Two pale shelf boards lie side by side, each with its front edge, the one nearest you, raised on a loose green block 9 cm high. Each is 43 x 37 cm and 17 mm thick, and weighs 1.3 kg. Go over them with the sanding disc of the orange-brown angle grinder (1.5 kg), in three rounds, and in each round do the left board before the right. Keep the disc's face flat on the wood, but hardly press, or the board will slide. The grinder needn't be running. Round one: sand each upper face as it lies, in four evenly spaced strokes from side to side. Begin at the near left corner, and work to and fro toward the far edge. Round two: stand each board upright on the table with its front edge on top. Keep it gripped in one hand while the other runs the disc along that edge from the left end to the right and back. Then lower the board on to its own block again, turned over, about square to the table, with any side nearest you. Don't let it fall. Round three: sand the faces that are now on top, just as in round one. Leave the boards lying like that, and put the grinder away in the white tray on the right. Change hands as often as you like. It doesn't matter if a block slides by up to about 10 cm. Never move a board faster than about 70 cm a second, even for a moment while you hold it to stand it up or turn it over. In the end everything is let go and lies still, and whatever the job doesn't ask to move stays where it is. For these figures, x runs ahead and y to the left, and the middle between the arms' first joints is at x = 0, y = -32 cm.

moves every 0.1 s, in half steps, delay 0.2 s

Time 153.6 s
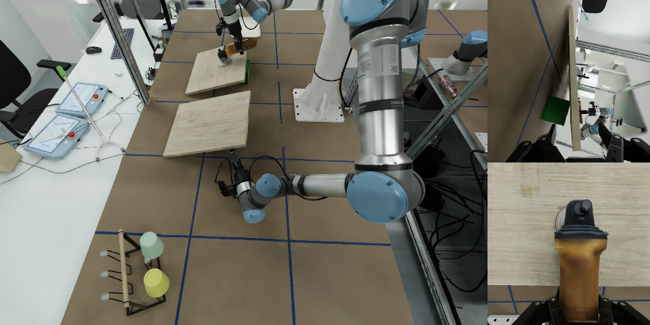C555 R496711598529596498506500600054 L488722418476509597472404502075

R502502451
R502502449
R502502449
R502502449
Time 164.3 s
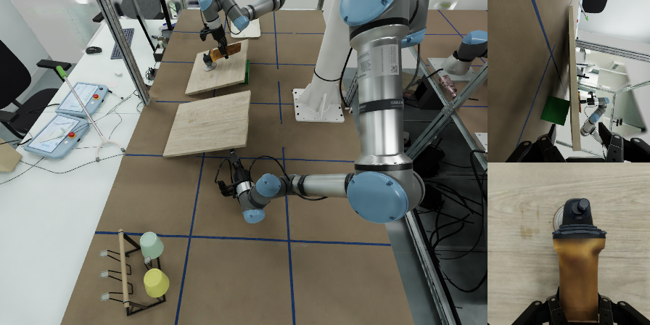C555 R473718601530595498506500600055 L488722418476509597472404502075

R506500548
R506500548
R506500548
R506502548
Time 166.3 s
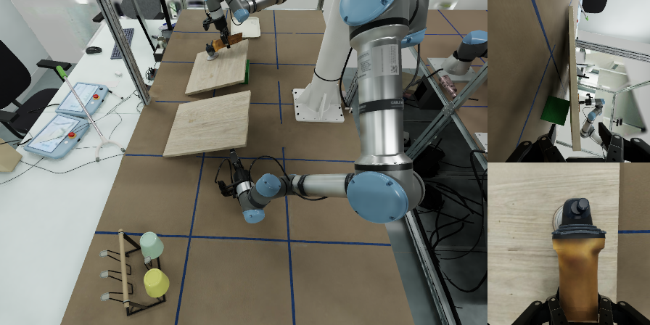C555 R475718630531595498505500600055 L488722418476509597472404502075

R507500552
R507500552
R505500553
R505500553
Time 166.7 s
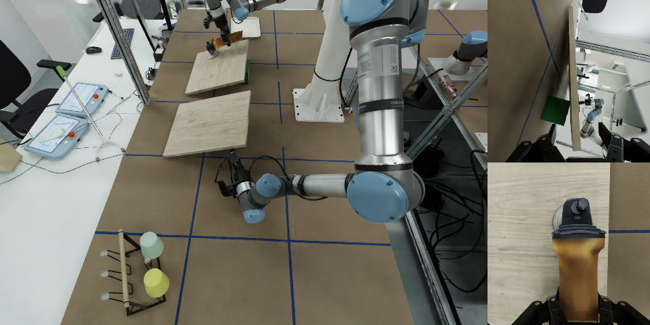C555 R476718635531595498505500600055 L488722418476509597472404502075

R506500546
R494504535
R482508524
R469512516
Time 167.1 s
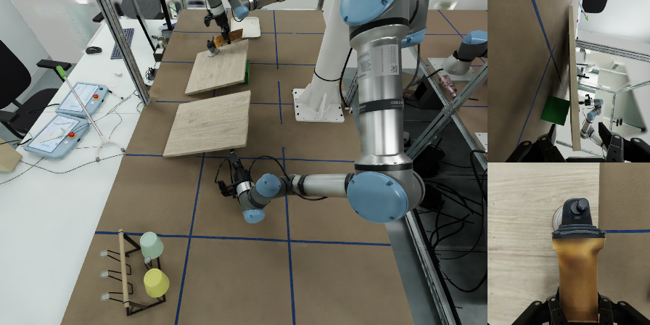C555 R476718641531595498505500600055 L488722418476509597472404502075

R462514511
R456514507
R454516506
R454516506
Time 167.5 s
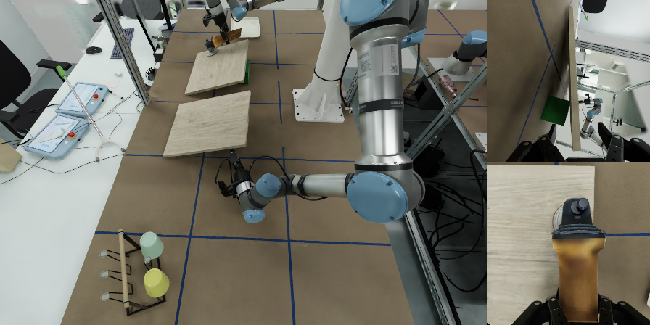C555 R472719643531595498506500600055 L488722418476509597472404502075

R453516504
R453514504
R453514504
R453514504
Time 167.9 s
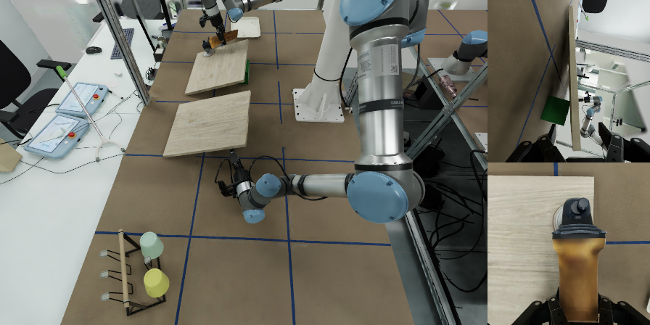C555 R467721643531595498506500600055 L488722418476509597472404502075

R453514504
R453516504
R453516504
R454516506
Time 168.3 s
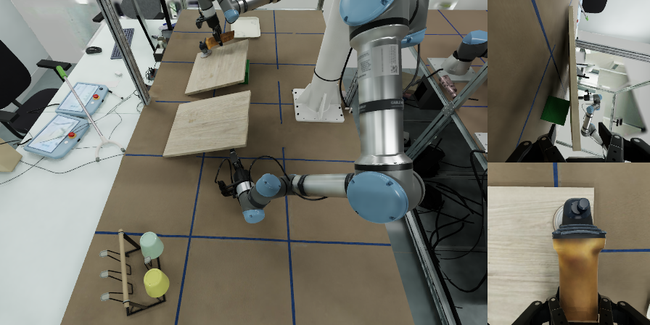C555 R460723643531595498506500600055 L488722418476509597472404502075

R456514505
R464510492
R475508478
R484504467
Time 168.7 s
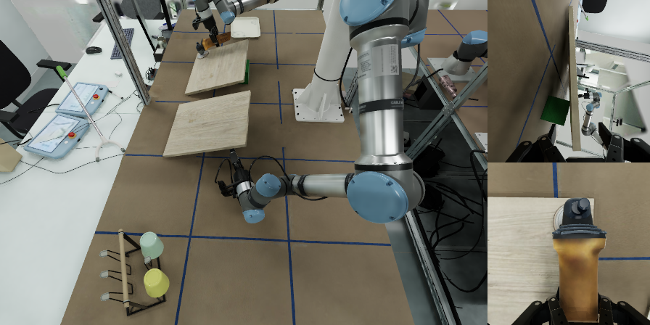C555 R456725644531595498506500600055 L488722418476509597472404502075

R492502459
R496504451
R497502449
R499502448
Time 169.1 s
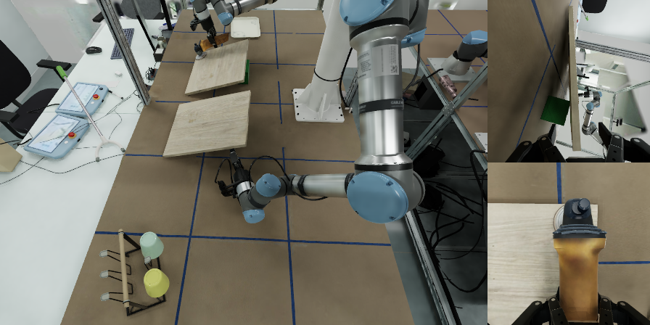C555 R453725640531595498506500600055 L488722418476509597472404502075

R499502454
R501502454
R500502452
R500502450
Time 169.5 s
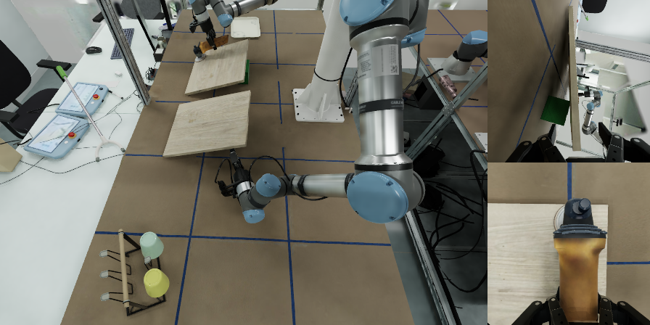C555 R453725634531595498506500600055 L488722418476509597472404502075

R499502448
R499502448
R499502448
R499502448
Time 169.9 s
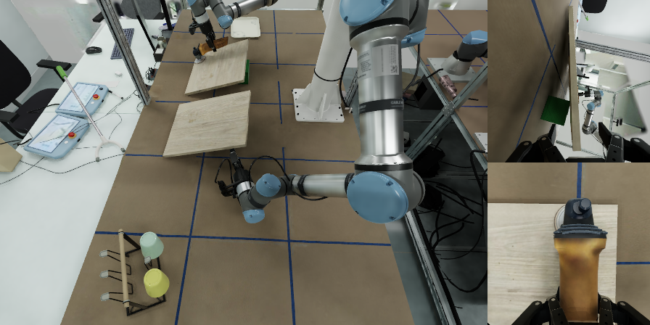C555 R453725629531595498506500600055 L488722418476509597472404502075

R499502454
R499502454
R498502452
R500502450
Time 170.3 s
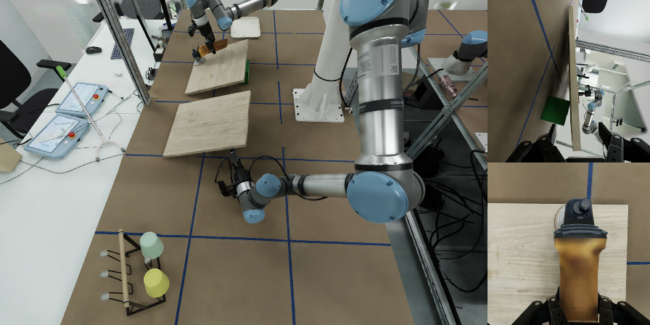C555 R452725623531595498506500600055 L488722418476509597472404502075

R499502448
R499502448
R499502448
R499502448
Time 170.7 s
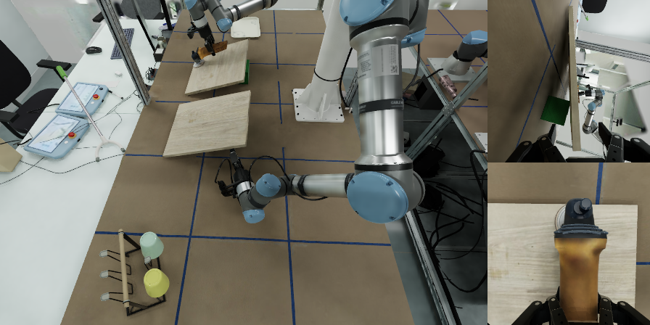C555 R452725618531595498506500600055 L488722418476509597472404502075

R500502452501500498490
R500502452
R500502452
R500502450
